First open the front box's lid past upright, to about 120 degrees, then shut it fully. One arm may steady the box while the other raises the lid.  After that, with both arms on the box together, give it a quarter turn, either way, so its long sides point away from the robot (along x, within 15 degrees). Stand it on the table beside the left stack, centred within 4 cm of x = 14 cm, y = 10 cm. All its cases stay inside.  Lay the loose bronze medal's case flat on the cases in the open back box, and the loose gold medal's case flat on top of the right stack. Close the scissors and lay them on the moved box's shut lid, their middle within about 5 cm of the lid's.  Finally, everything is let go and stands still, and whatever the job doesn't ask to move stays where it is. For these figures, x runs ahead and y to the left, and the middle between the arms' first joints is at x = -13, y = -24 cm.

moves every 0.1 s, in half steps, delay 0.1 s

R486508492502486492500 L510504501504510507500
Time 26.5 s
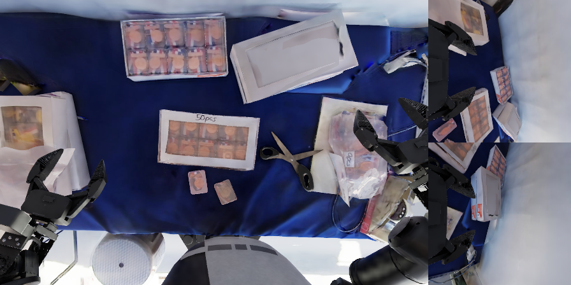C595 R589640262478557579596500526092e577633143 L421645234521561576596501473093e429601105

R471516484504472485500 L518510501509520513500
R470530473503468482500 L527520493507524512494e458438481
R470530473503466482500e542462436 L527522493505524514494e448436486
R470530472502466484494e555456442 L525524490505524514492
R474530473503468482494 L524520494507524514495
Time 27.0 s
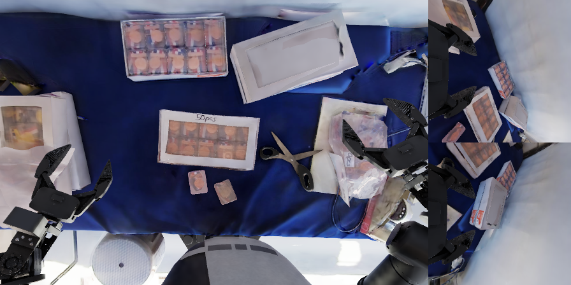C595 R580642259465556575585485550092e582627133 L426646235527557577589516457088e422592102

R474530473503468482493 L525522492507522514494e462466504
R470530473503466482500e549462471 L526518494509524515500e457468507
R467530475503466482500e554460477 L525522492507524514495
R465530474503466482500 L524520496507522514500
R465528474505466483500 L524518496509524515495
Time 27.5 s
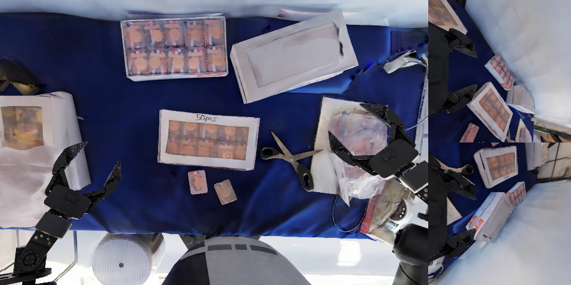C595 R573648253453559566563470572085e594618126 L432650235535555575575532442081e414586103

R467528475505466483500 L524518496509524515500
R467528475503466482494 L522520495507522514494
R467526475503466480494 L523516498509522515500
R467526477505466481493 L521516499509524515494
R465526474505466483495 L521516499509524515500
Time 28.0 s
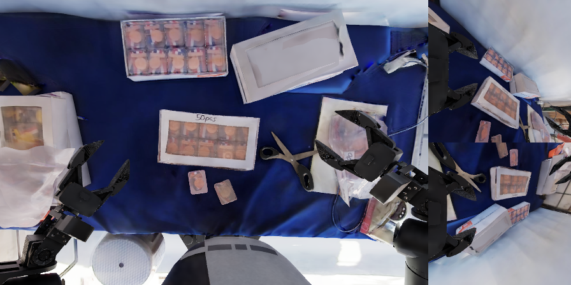C595 R564653248446565553532457585081e603613127 L438653234544555571556546431074e408586107

R467526475505466483495 L518516501509524515494
R467526477505466483500 L520514501509522515500
R467524477503466482500 L518516501510522515495
R464522478505464483500 L521514499511524513500
R464522480507464483500 L516516500509524515495
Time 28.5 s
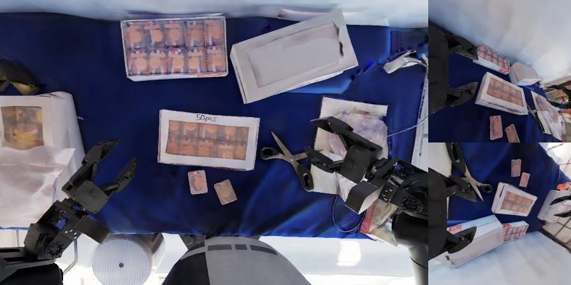C595 R555659242442572539497451587075e612609133 L443657234551555566533559426067e402587112

R466524479505466483500 L516516502510522515500
R466522479505466481494 L516516502510522515494
R466520479507466481494 L515518500509524515495
R464520478507464483493 L514514502509524515494
R464520478505464483500 L512516501510524515500
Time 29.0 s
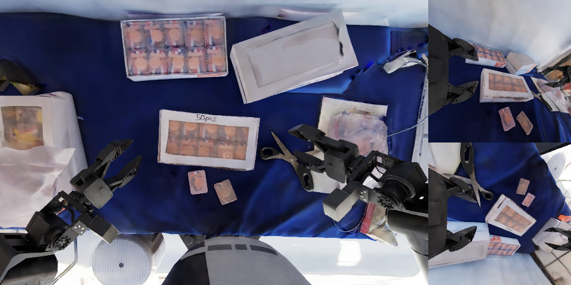C595 R547665236445579526463449578070e619607143 L447661233556557560508568427060e396588119

R466520481505466483500 L513516499510524515495
R464518480507464483500 L510518501509522515500
R466520481507464483495 L512518501510522515494
R466520481507466481500 L510518501510524515500
R465520483507466481494 L508518500509524515494
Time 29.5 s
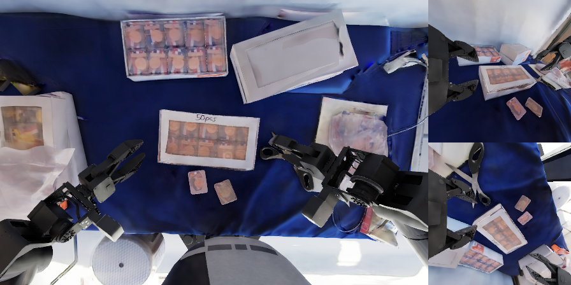C595 R539670231453587513433455559066e622608155 L451665233560560553483574435053e390588126

R463518484507464483500 L505518503510524515500
R464518488507464483500 L508518502510524515494
R468518489506466485500 L508518500509522515500
R477510494503480490500 L506510502506514508500
R482510499503484490500 L504510501504512507500
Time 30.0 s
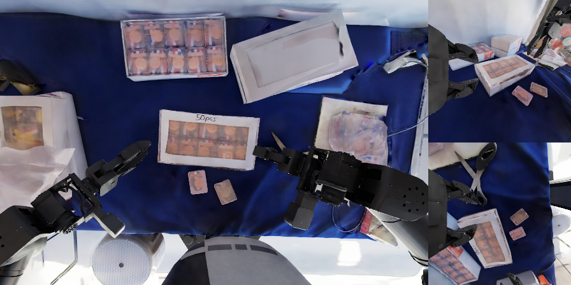C595 R532675226464593505413464534061e617615167 L453669233562564545462575446046e385588135

R482514499504480491500 L502512501506514510500
R480512499504478491500 L504510501506514508500
R489508501502488494500 L504506501503508505500
R489506501502490494494 L502506501503506505494
R491508502502488494494 L502506501503508505494
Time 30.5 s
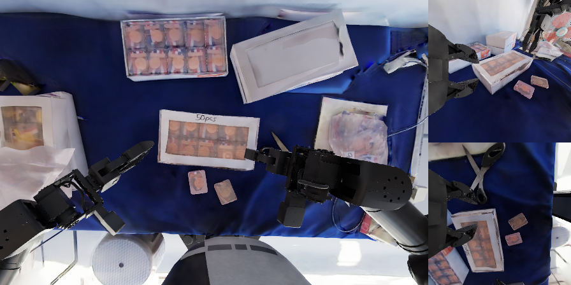C595 R528677226470595503407470520061e613618173 L453672233562566542452574453045e383588139

R487506501502488494495 L504504501503508505500
R491506502502490494500 L501506502503508505500
R490506499503490497500e499494527 L502506501503508505500
R491508502503490495500e501492527 L502506501503506505500
R498506501502492494500 L502504501503504503500
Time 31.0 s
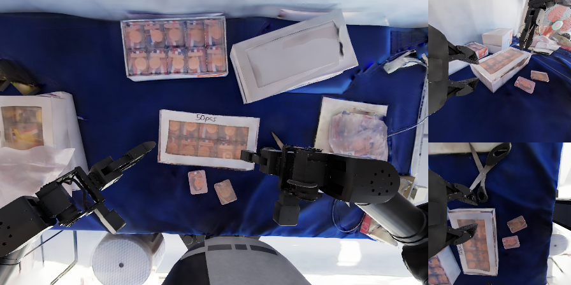C595 R526679226474597502404474511056e610619178 L454673233562568539446573459040e382588142

R496502501
hold
hold
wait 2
R488504505
R479506511 L501500502
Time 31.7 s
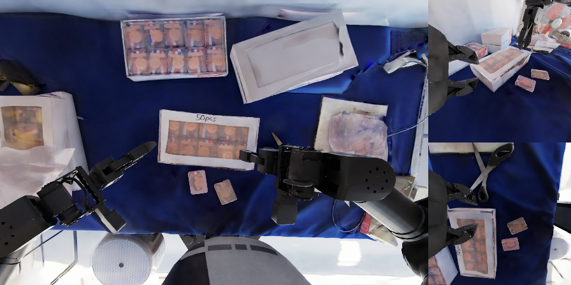C595 R525680226476597502403476508056e610619181 L454673233562568540444573460040e382588142

R475502510
R478500507
R481496503e497498518 L499502502
R485494502e504492518
R487492503
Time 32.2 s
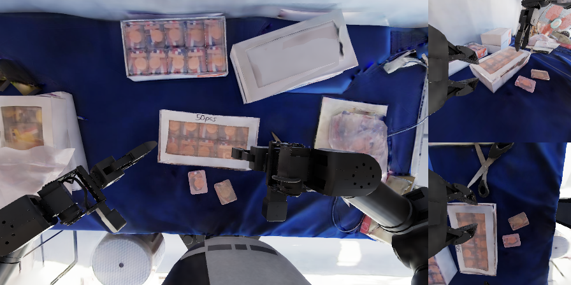C595 R520680228477597501403477508056e606621184 L455673233562568539444573461040e382588142

R482488504
R479484503 L499502502
R479484503
R481484503e504490518
R481482503e507486520 L499502502
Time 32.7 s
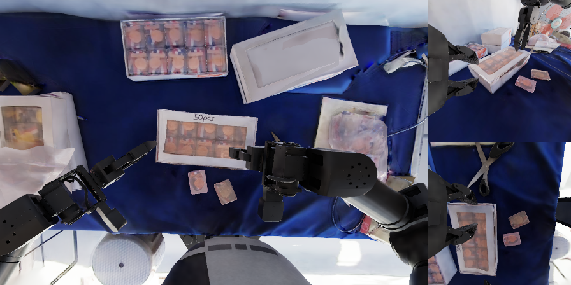C595 R518679228478597501403478509056e605621186 L455674234562568540444573461040e382588143

R487482503
R487484503
R485484502 L501500502
R482484504
R482482504e507486520
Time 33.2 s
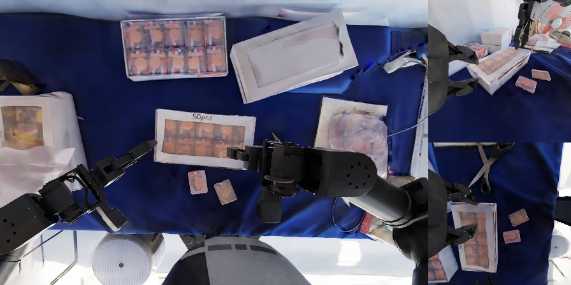C595 R517676229478598501403478508056e605620190 L455674234562568540445573461040e382588143

R485484502e510482523 L500502500500502500500
R487484503
R485484502
R484484504 L502500501
R482484504
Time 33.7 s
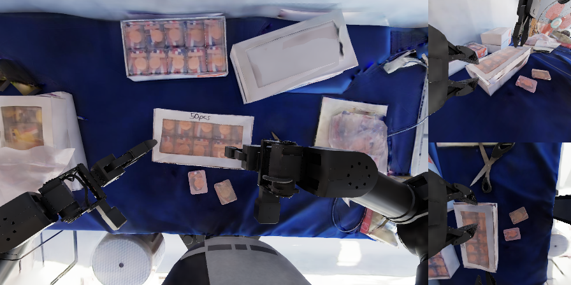C595 R515673229478598501403478508056e605618193 L455674234562568539444573461040e381588144

R484484504e505486520
R484482504e506482524 L501500502
R486484505
R486486505 L502500501
R487488503
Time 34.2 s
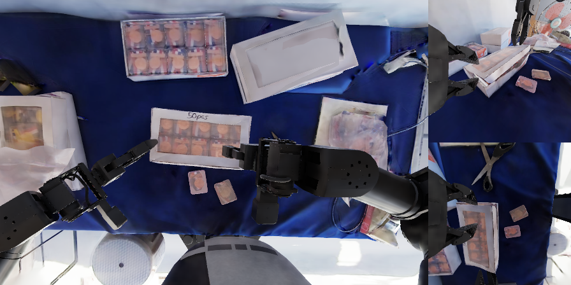C595 R514671230478597501403478508056e606615197 L455674235562568539444573461040e381588145

R487488503e504486516 L504498499
R487488503e508482519 L509498498
R488488505 L513498497
R491490504 L509498498
R491492502 L504498499
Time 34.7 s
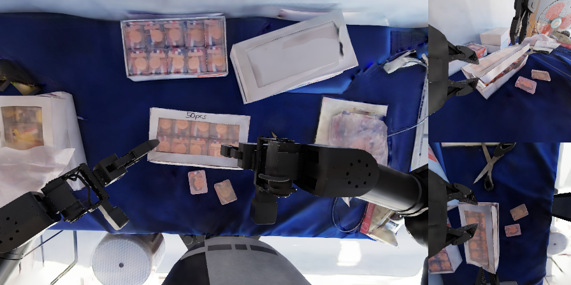C595 R513669231478597501403478508056e606613200 L456674234562568539444573461040e381588145

R492494500
R492496500
R492496500
R492494500
R492494500
R492496500
R492496500
R492494500
R492494500
R492496500
R492496500
R521492497500508508500 L500494506496498499500
R551488495499514512500 L501486513492498498500
R574490493496518507500 L502482517493498496500
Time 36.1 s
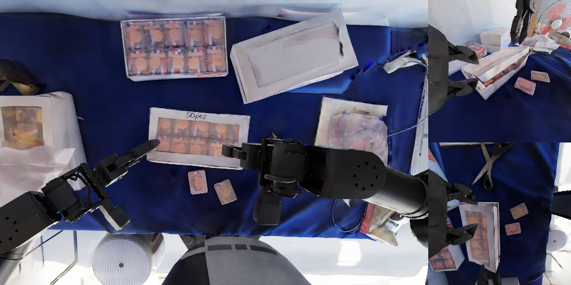C595 R515668231474596502404474511056e610611197 L457673235562569538445573459040e381588145

R549494496497514503500 L500488515
R549498496497520510500 L497474520486494496493
R560498493495528517500 L495454526473488491493
R566506494492534514500 L497444545471486490494
R545510493492534514500 L497448549473486491500
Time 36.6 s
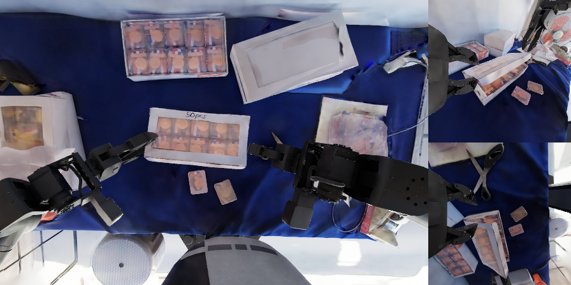C595 R529667230464593505412465531056e625600184 L457665239564570531453568444035e379586152

R531512492492534516500 L498456553473488493500
R529514493492534514500 L498464553471488492500
R524516494492534514500 L498474555471488492500
R519516492492532516500 L496484555469486492500
R517516492492532516500 L491494549469486494500
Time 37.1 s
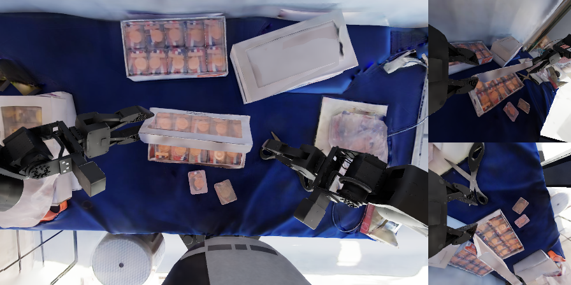C595 R536670229453587512432455558056e634587174 L459654253569569521469555422033e375574173

R516516494492534516500 L484506543469490498500
R515518491492534516505 L494512538469488494500
R517518492492532514505 L497508543469488492500
R515518491492530514505 L499510543471488492500
R511516490493526513500 L498512541477490494500
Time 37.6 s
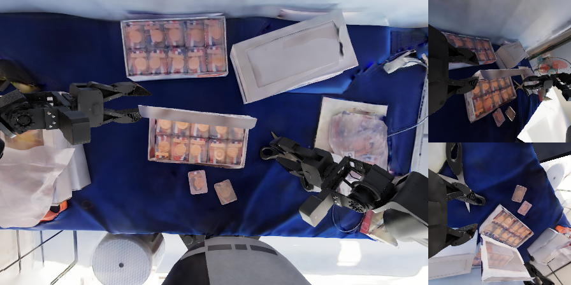C595 R539673229444580522460451577059e637579170 L458653264573568510483532407033e381555199

R511514490494520509500 L498512531483492495500
R510512494496516507500 L499512527486494496504
R507510496497512505500 L501510521488496497500
R507508496497510503500 L501510519490496497500
R507506498497508503500 L502508515492496498500
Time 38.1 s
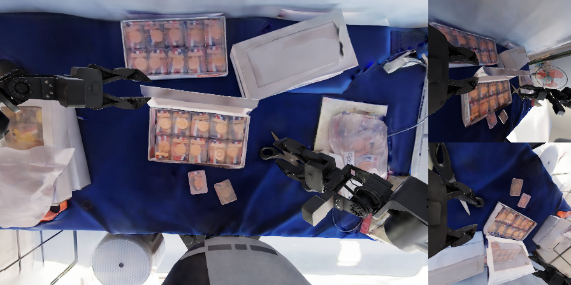C595 R541675228442576528477451584061e637576169 L459655270575566505490518402036e387557209

R505506495497508503500 L501508513494496498500
R505506497499506504500 L501506511496498499500
R503506497498506501500 L501506511494498498500
R505506497498506501500 L501504511494498498500
R501502496499506504500 L501504511496498499500
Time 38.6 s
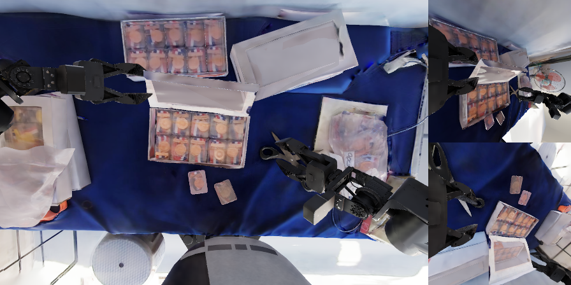C595 R542677229442575531484452586061e637576169 L459657273576565503493513401036e389559212

R501502496 L500502506
R503504497
hold
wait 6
R492502492497512505500 L497490479513506505500
R483504485495522511500 L493482455527512509500
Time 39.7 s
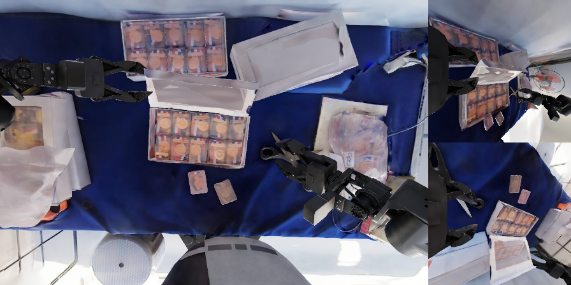C595 R542677228441574533488452587061e637576168 L459657273576565503492513401036e389559212

R476506475492526514500 L498478446533514509500
R476506475492528514500 L499482448533512509500
R477506477492528516500 L504486452531514508500
R476506475493526517500 L506490454531514508500
R479508478494528515500 L504496453533514509500
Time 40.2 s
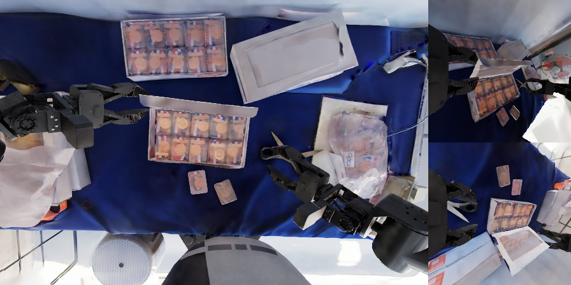C595 R537678224441568544516457589061e637580166 L457655261569571513477539411036e380559194

R477508475492528514500 L504500452533514507500
R476506475492526514500 L507508448531514506500
R477506475492526514500 L511510449532512504500
R477508477492528516500 L513512458534510503500
R477508477492528516500 L502526453533512507500
